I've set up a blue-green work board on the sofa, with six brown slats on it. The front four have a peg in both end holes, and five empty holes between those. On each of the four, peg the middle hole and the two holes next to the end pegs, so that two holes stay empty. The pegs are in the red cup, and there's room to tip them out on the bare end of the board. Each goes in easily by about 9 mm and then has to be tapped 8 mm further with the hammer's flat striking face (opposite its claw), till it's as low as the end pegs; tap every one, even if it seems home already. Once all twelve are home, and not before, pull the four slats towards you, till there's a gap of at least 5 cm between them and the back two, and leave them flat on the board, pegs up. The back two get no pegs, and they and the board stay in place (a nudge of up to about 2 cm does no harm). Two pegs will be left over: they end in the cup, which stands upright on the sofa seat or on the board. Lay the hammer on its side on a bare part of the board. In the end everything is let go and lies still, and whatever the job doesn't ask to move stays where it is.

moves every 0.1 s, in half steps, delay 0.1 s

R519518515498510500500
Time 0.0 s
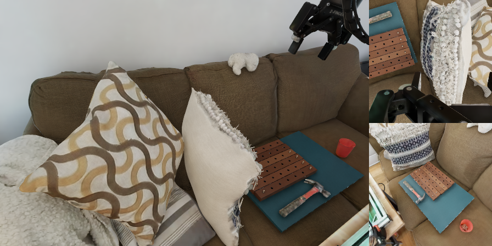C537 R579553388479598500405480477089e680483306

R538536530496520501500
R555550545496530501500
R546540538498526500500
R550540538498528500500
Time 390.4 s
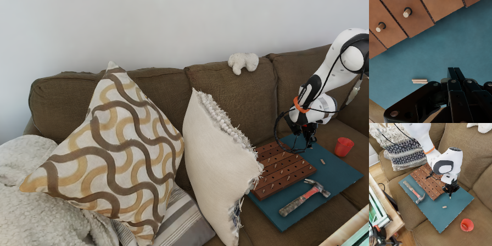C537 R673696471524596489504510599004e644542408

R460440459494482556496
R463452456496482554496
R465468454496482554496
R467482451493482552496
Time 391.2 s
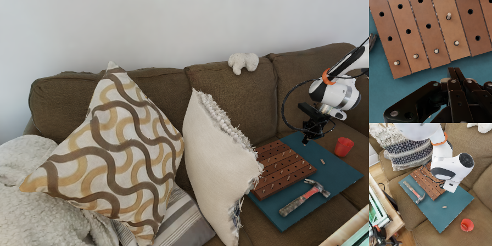C537 R660686465471594483480511597004e680529408

R459516455489484553496
R458524459489484553496
R454530462490484555496
R453534464490484555496
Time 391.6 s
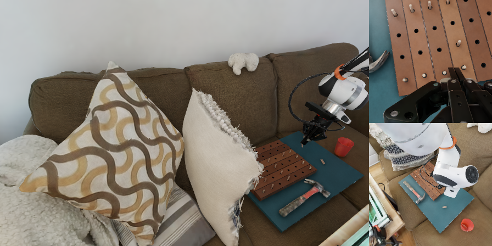C537 R654683459447581475467508594004e693534407

R451542464490486555496
R451548466489488553496
R454560470490490545496
R456566474490492536496
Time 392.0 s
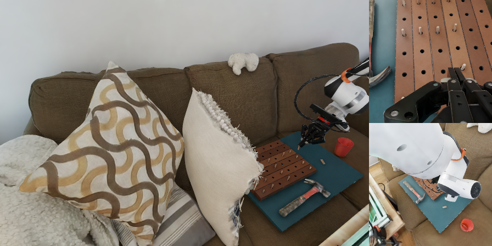C537 R650685456432566468459502591004e701544407

R461568475493494528496
R465562476494496521496
R474556478494498513496
R482550479494498509496
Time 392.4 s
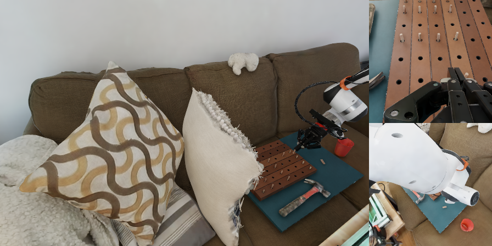C537 R647690456427560466457498590004e703553407

R486542478493498505496
R488538478493498503496
R487538476494498503496
R487538474494498501496
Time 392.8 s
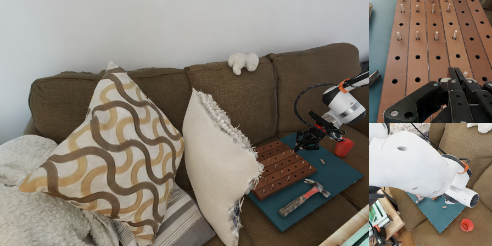C537 R646691457426558467457498590004e703556408

R487538472494498501496
R486538470494498501496
R488538470494498501496
R489538472494498501496
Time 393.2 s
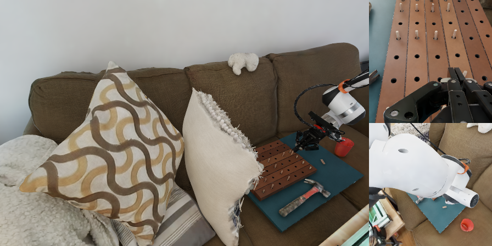C537 R646692457426558467458498591004e703557408

R489538472494498501496
R489538472494498501496
R489538472494498501496
R488538470494496501496
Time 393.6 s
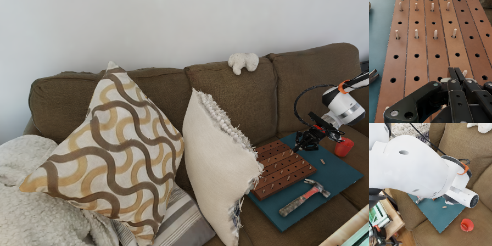C537 R646693457426558467458498591004e703557408

R488538470494496501496
R488536470494496501496
R488536470494496501496
R488536470494496501496
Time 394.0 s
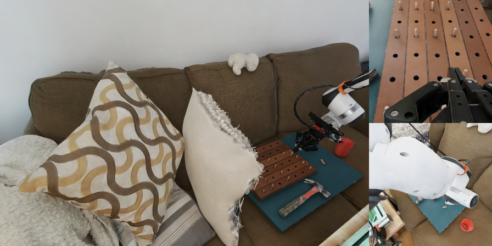C537 R646693457426558467458497591004e703558408

R488536470492496499496
R491534473494498499496
R495526483
R498516490
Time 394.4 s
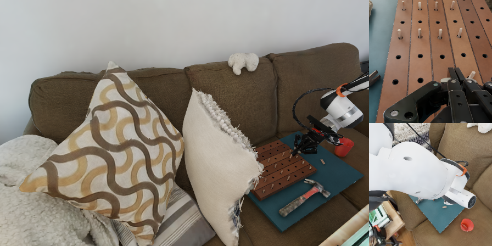C537 R645696454425557465457499590004e702560408

R501512494
R501508496
R499504496
R499502496
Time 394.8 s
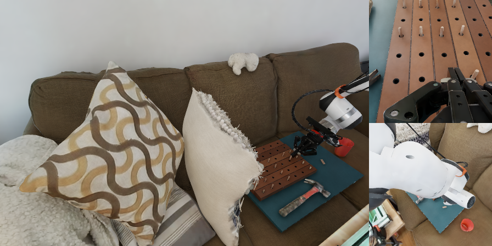C537 R645698453426557465457500590004e701561409

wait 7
R500498498
R500500498
hold
hold
R500502498
hold
hold
R500504498
R500504498
R500504498
R500504498
hold
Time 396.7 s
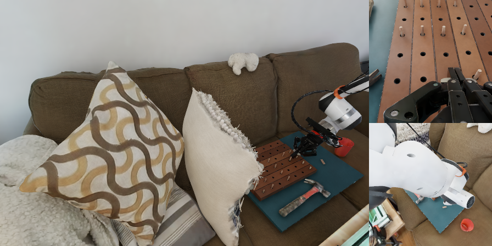C537 R645698453426557464457500590004e700562409

R498504500
R498504502
R498504502
R499504504
R499504504
R499504504
R499504504
R499504504
R501506504
R501506504
R499506504
R499506504
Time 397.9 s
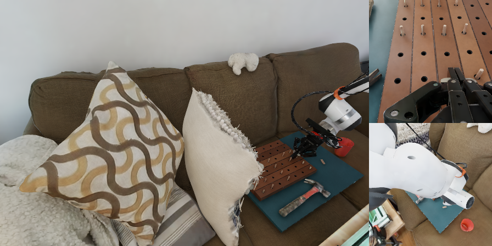C537 R645699452426557464457500590004e700562409

R498506502
R498506502
R498506500
R498508500
